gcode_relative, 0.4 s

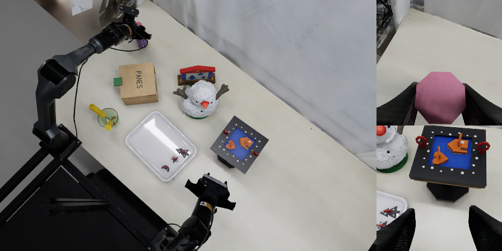R 279 -267 252, 68 19 -71, 26 -96 0, 55. L 550 381 130, 59 22 -78, 36 -93 1, 42. Camera 170 -243 1273, 18 16 -97, 67 -74 0

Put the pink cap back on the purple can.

T1 G91 G1 X0.0 Y0.0 Z0.0 A0.0 B0.0 C0.0 S55.4
T2 G91 G1 X-0.8 Y0.0 Z-8.7 A0.3 B-0.5 C0.0 S37.1
